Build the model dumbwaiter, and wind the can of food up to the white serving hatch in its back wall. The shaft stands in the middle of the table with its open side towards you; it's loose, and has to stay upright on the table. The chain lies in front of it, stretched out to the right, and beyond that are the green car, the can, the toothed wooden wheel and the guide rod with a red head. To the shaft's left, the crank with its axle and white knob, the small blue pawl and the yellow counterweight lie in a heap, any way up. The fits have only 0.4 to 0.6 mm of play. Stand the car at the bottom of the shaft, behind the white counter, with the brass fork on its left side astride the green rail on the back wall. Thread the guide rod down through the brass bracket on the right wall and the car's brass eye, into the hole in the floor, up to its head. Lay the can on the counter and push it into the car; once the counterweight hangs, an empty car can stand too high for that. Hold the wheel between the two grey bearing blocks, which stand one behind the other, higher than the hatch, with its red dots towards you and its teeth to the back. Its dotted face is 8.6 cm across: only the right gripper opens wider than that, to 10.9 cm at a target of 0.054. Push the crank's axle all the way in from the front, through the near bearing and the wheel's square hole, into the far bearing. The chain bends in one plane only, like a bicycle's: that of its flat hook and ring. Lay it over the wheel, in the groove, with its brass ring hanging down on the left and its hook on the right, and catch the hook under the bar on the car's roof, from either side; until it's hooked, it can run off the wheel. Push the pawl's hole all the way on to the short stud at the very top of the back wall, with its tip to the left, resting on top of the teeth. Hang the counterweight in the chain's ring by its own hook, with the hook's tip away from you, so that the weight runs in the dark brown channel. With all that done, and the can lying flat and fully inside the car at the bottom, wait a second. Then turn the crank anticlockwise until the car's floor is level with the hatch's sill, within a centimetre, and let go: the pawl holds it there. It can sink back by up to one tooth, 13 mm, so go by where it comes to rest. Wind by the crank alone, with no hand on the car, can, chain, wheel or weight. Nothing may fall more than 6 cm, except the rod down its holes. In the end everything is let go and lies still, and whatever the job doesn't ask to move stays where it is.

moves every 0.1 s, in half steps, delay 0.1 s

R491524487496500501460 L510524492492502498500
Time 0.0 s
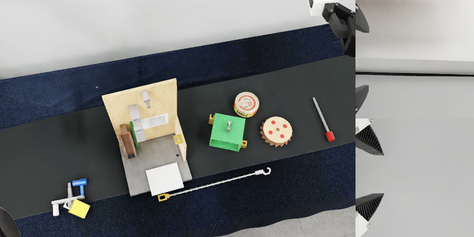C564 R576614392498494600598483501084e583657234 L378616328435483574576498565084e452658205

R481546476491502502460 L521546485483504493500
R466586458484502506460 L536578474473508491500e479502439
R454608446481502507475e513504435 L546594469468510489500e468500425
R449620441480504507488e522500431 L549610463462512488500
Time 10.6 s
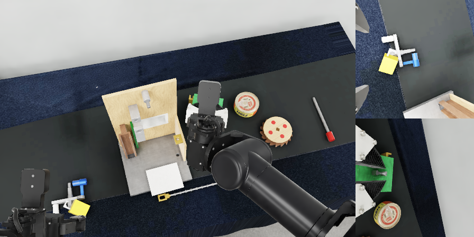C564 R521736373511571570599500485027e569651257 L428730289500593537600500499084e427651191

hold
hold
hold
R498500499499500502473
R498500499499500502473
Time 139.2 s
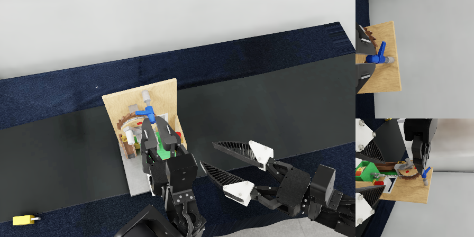C564 R515698319418528550553500585049e631619244 L484681332470517594595513528014e446657209

L498502508
L497502510
L498502508
L498502508e489494518
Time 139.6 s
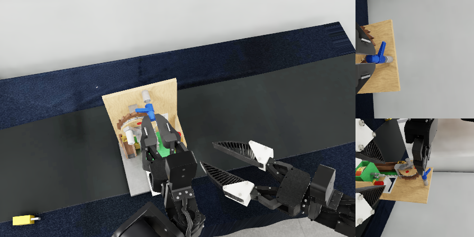C564 R515698319418528550553500585049e631619244 L484681334470517594595513528014e446657210

L498502506e489494518
hold
hold
hold
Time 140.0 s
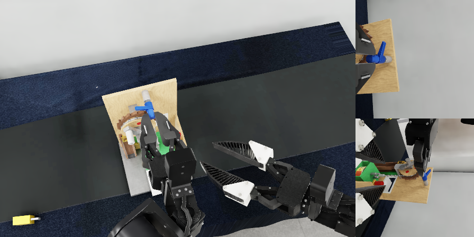C564 R515698319418528550553500585049e631619244 L483681335470517594595513528014e445656213

hold
L497502503500500500509
L496502507
L497502510
L495502511
L495502511
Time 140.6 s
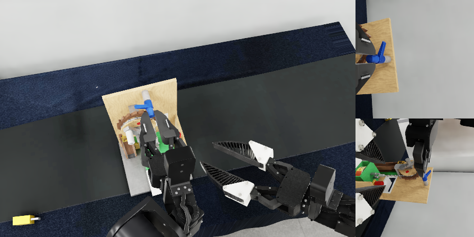C564 R515698319418528550553500585049e631619244 L483681336470517594595513528014e445656214

L495502511e493494519
L496500507e492494516
L499498504
hold
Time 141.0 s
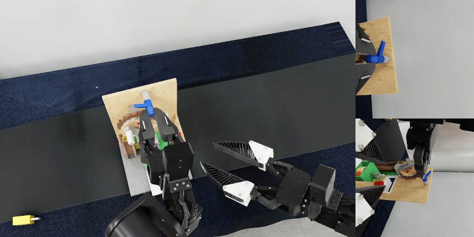C564 R515698319418528550553500585049e631619244 L482682338470517594595513528014e444655216

hold
L499498502500500500520
L499500502500500500520
L500500500500500500515
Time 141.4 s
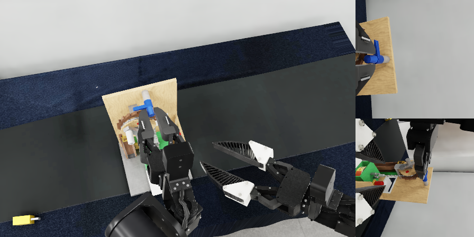C564 R515698319418528550553500585049e631619244 L482682338470517594595513528028e444655216

L500500500500500500506
hold
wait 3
L504498485
L510496472
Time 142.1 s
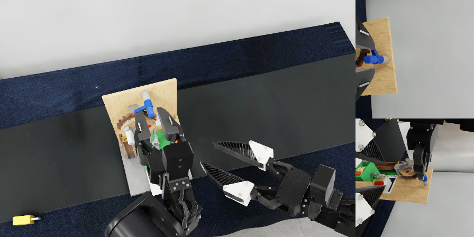C564 R515698319418528550553500585049e631619244 L482681338470517594595513528033e444655215

L515496450498500501500
L519494435
L479508416473502524500
L437526403446502546500
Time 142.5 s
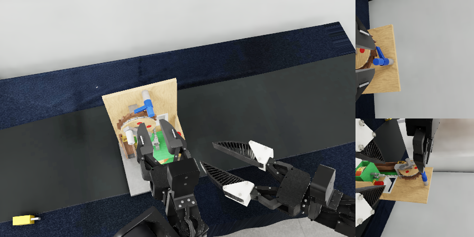C564 R515698319418528550553500585049e631619244 L482682324468523592593523527033e439655210

L409526414439506552500
L407530428437512551500
L395542445437516551500e484494498
L390552461436518547500e501498513
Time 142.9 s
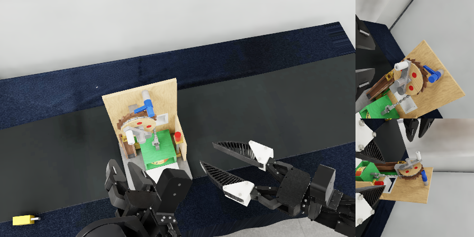C564 R515698319418528550553500585049e631619244 L462691308460550577576565497033e428651210

L386568463433520542500
L385570474432522540500
L377568482434526538500
L369578478425534540500e419352648
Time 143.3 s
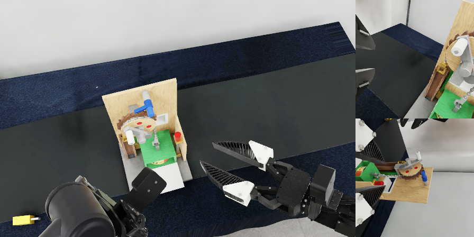C564 R515698319418528550553500585049e631619244 L445706300456570556557570457033e422643220

L356568482430536537500e453352630
L369568480428540530500e490356622
L356576472420544528500e520350621
L335582468410552528500e549360621
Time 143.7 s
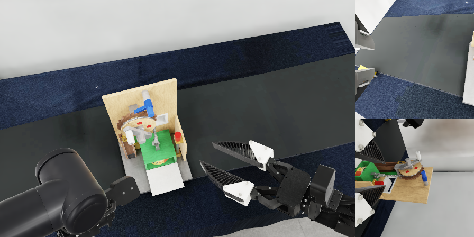C564 R515698319418528550553500585049e631619244 L428721295454583533533550420033e414620243

L310584466408554525500e557392596
L288580464406556525500e558436569
L306558475427544524500e542474538
L341538485453530523500e527506515
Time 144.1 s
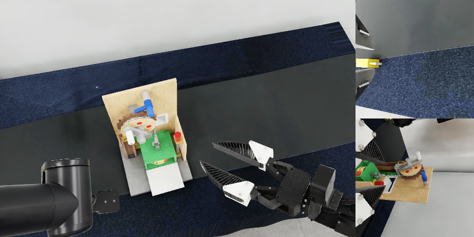C564 R515698319418528550553500585049e631619244 L408739290455589504505508400033e420609256

L408512496484512514500
L480504499
hold
hold
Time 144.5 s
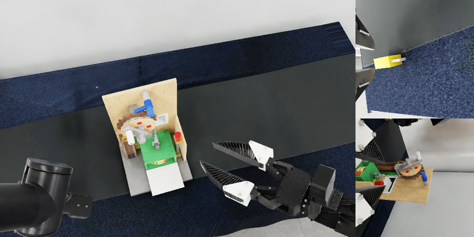C564 R515698319418528550553500585049e631619244 L396740290450586501500501400033e423610256

hold
L498512493510490501500
L492524490522482504500
L490530483516482502500
L493530486508488500500
L491520496508492500500
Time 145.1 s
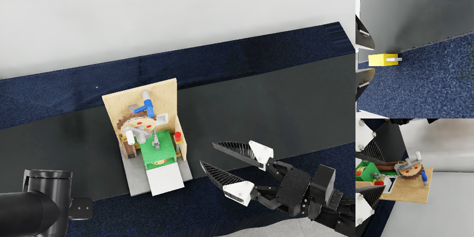C564 R515698319418528550553500585049e631619244 L395745289448585506510513401033e422615253

L489516495
L488514497
L490514499
L494512500
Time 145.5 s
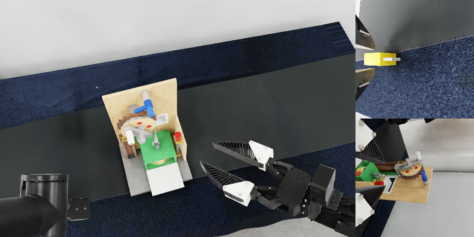C564 R515698319418528550553500585049e631619244 L393748288448585507512515402033e422618252

L494510500
L492512500
L494508498
L499502498
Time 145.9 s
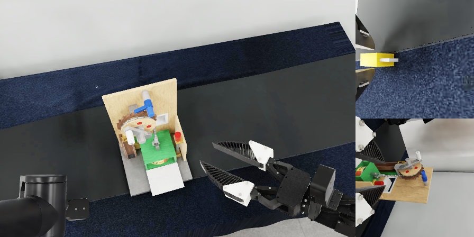C564 R515698319418528550553500585049e631619244 L391750288448585506512515402033e423620251

hold
hold
L500500500500500500467
L500500500500500500467
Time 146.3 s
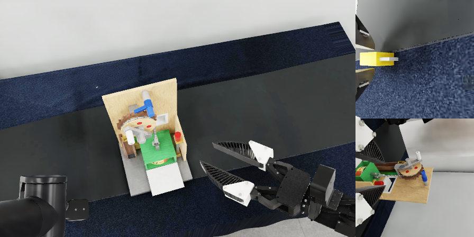C564 R515698319418528550553500585049e631619244 L392750288448585506512515402028e423620251

L500500500500500500477
L498500499500500500480
L498500499500500500480
L500500500500500500480
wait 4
L500490500
L500480500
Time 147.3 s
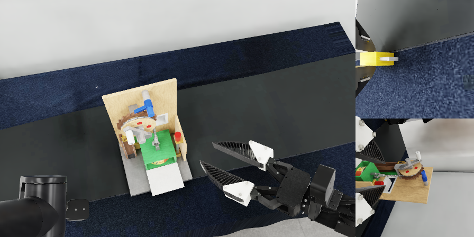C564 R515698319418528550553500585049e631619244 L392750288448585506512515402021e423619251

L498462506
L500452508504498501490
L540454521530480496490
L578460533553464489490
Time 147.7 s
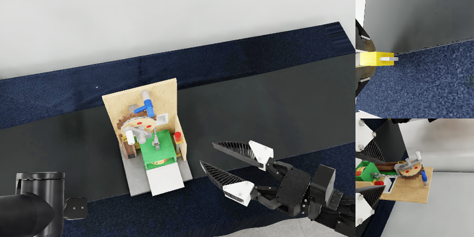C564 R515698319418528550553500585049e631619244 L393742290447584512517524405021e418616250

L610472538561458479490
L616480537562456475490
L612482532562454471490
L613484534563456467490e491572417
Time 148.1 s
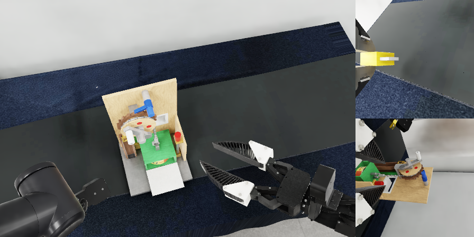C564 R515698319418528550553500585049e631619244 L415736298453580536549558435021e412624239

L609482533560458462490e497568417
L610484529559460456490
L605480532558462453490
L603482532556464453490
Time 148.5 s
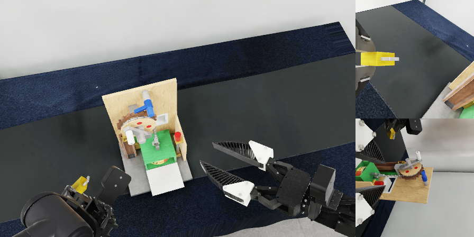C564 R515698319418528550553500585049e631619244 L435732306461573556577560476021e413635225

L603480532555466450490
L608482531553468448490
L601482533550470443490
L598484536549474441490e593560454
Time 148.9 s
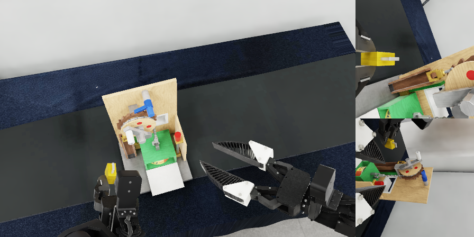C564 R515698319418528550553500585049e631619244 L461726315472557577596521519021e423647215

L555488543531482463490e574540478
L515496545513490483490
L487488548505494495490
L490488539
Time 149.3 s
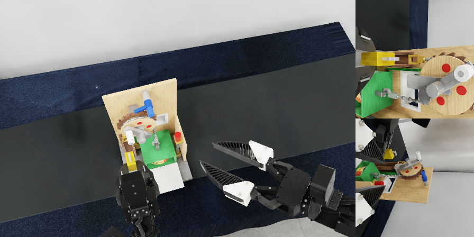C564 R515698319418528550553500585049e631619244 L468725323475550583596500528021e434653213

L494490523
L497494512
L498496506
L499494504
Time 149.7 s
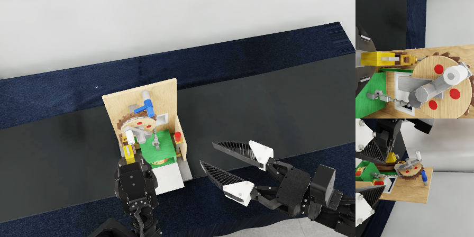C564 R515698319418528550553500585049e631619244 L467724325475550583596501528021e435652215

L500494506
L500494506
L499496504
hold
hold
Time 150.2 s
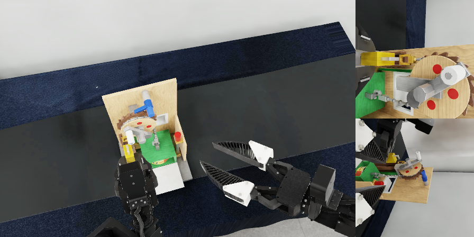C564 R515698319418528550553500585049e631619244 L467724326475550583596500529021e435652215

hold
L500498506
L499498510
L496498514
L494502513
L495502511
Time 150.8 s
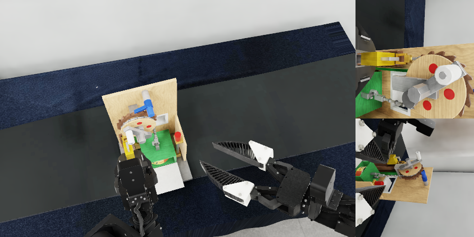C564 R515698319418528550553500585049e631619244 L467723328475550583596500529021e435652216

L496502509
L496502509
L496502509
L496502509
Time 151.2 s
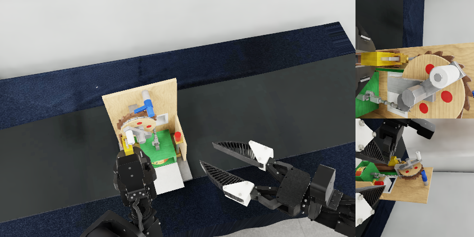C564 R515698319418528550553500585049e631619244 L466723330475550583596500529021e436652218

L496502509
L498500506
hold
hold
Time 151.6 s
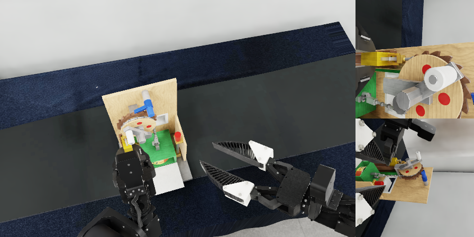C564 R515698319418528550553500585049e631619244 L466723332475550583596500529021e436652218

hold
L499502502
L498502506
L498504506
L499506502
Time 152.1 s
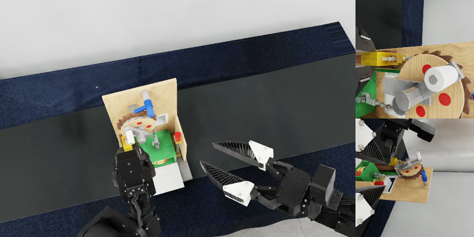C564 R515698319418528550553500585049e631619244 L465724332475550583596500529021e436652219

L500508500
L500508500
L501508498
L501508498
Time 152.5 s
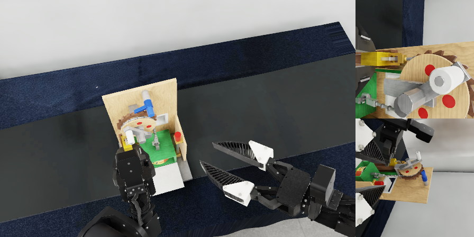C564 R515698319418528550553500585049e631619244 L465725333475550583596500529021e437652219

L501506498
L501504498
hold
hold
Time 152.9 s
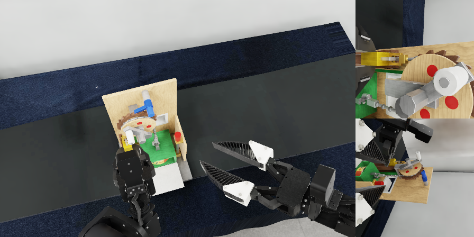C564 R515698319418528550553500585049e631619244 L465726333475550583596500529021e438652219

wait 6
L501500498501500498514
L501500498501500498511
L500500500498500499509
L497504497
hold
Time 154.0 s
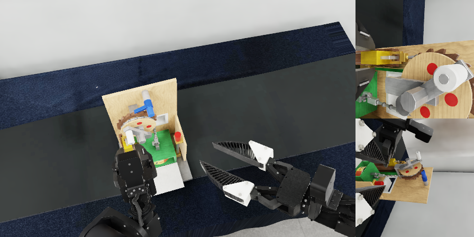C564 R515698319418528550553500585049e631619244 L466726333476550583596499528030e438652219

hold
hold
L503492488
L506484477
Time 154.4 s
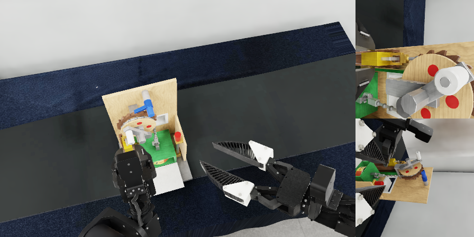C564 R515698319418528550553500585049e631619244 L465725332475550583596500529030e436652218

L518476457
L524470442
L528434441504506499500
L529402446510512501500
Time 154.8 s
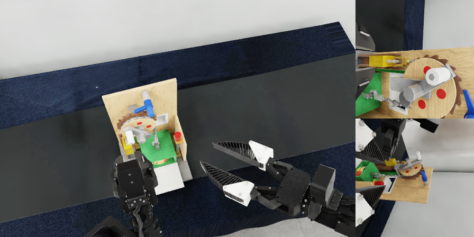C564 R515698319418528550553500585049e631619244 L468716322475549583596500529030e429650213

L529380452512514501500
L531374454512516501500
L529378468514516502500e455476467
L522384481514514502500e465480474
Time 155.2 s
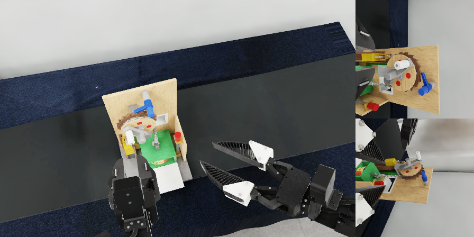C564 R515698319418528550553500585049e631619244 L472691314483541590598500518030e418646207

L510440503506506500500
L500490525
L499508518
L496504507
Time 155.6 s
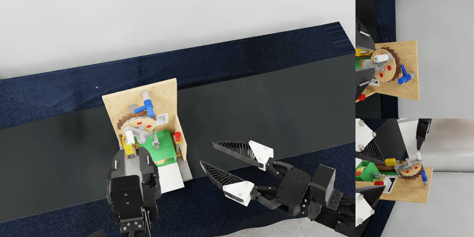C564 R515698319418528550553500585049e631619244 L473685316485538591599499516030e415644206

L500502500
hold
hold
hold
hold
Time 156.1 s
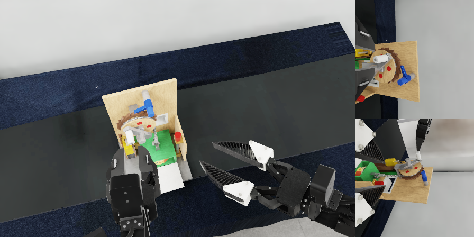C564 R515698319418528550553500585049e631619244 L473685316485538591599500516030e416644206

hold
hold
hold
hold
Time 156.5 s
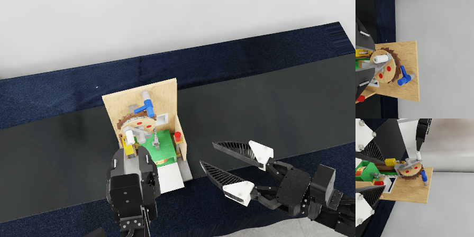C564 R515698319418528550553500585049e631619244 L473685316485538591599500516030e416644206

hold
hold
hold
hold
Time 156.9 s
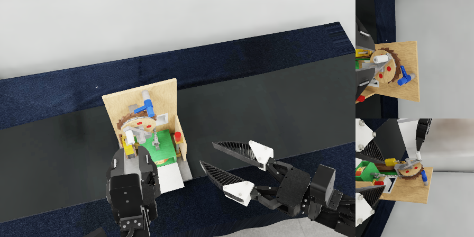C564 R515698319418528550553500585049e631619244 L473685316485538591599500516030e416644206

L499504512
L496508522502502501500
L493508525
L493510525
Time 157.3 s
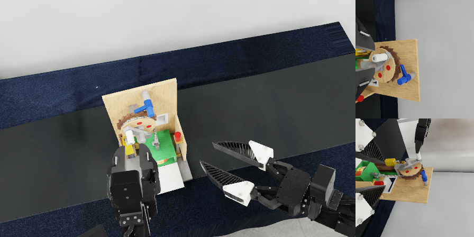C564 R515698319418528550553500585049e631619244 L473686318486538592599499515030e416645207

L496506522
L495504519
L495504517
L495504517
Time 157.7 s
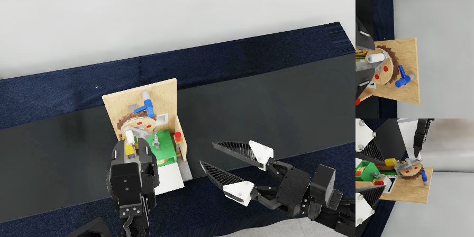C564 R515698319418528550553500585049e631619244 L472688322486537592599500515030e418645209

L496502509
L497500503
hold
hold
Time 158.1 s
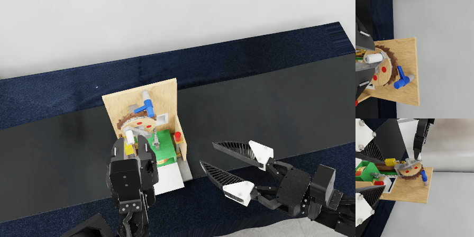C564 R515698319418528550553500585049e631619244 L472688324486537592599500515030e418645210

L499498502500500500470
L499498502500500500470
L499498502500500500479
L502500501500500500485
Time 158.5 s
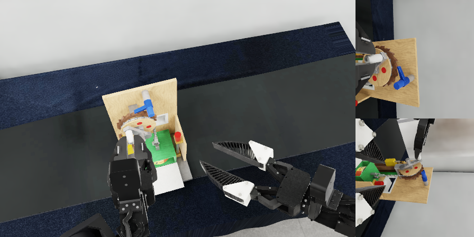C564 R515698319418528550553500585049e631619244 L472688324486537592599500515016e418645210

L502500501500500500485
L502498501500500500485
L500500500
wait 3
L496502499
L492506498
L486514496
L481520495
L479528492
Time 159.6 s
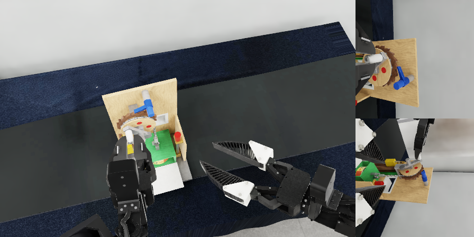C564 R515698319418528550553500585049e631619244 L471689324487537592599498515016e418645209

L479534492
L484538492
L490538491
L498534493
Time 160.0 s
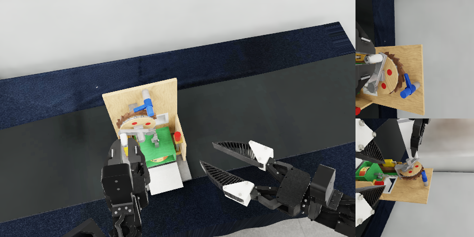C564 R515698319418528550553500585049e631619244 L467694324486537592599499516016e418646208

L502534494
L507532496
L509530496
L513528497
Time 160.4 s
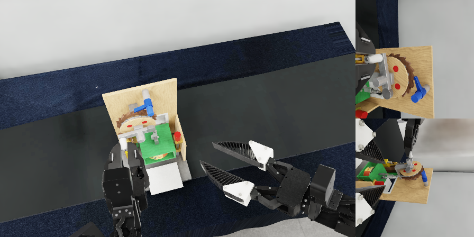C564 R515698319418528550553500585049e631619244 L467700324485537592599500516016e420647208

L517526498
L521524499
L523522500
L524518502
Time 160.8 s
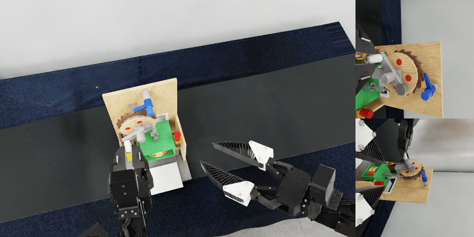C564 R515698319418528550553500585049e631619244 L469704324485537592599500516016e423649209

L524514502
L518508501
L516506500
L518504501
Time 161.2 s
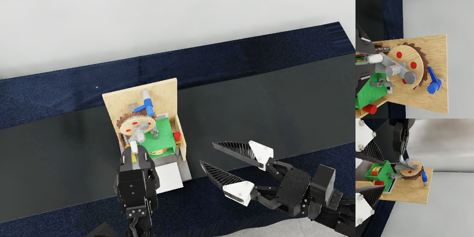C564 R515698319418528550553500585049e631619244 L473707325485538591599500516016e427650210

L520504501
L516504500
L516502500
L516502500
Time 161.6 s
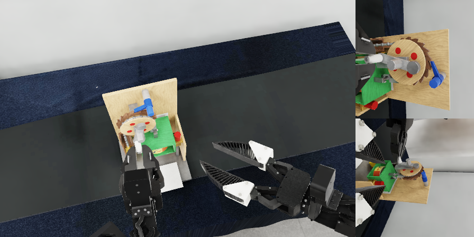C564 R515698319418528550553500585049e631619244 L475707326485538591599500516016e429651211

L513500499
L507500498
L505500497e506504491
L505500497
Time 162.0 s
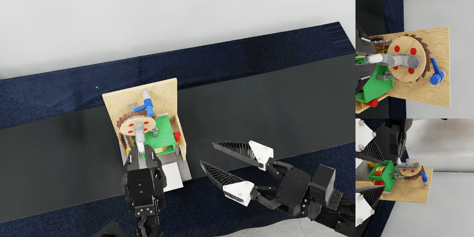C564 R515698319418528550553500585049e631619244 L476708326485537592599500516016e430652211

L505498497
L505498497
L505500497
L504500499
L504498499
L504498499
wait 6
L502500499500500500527
L502500499500500500527
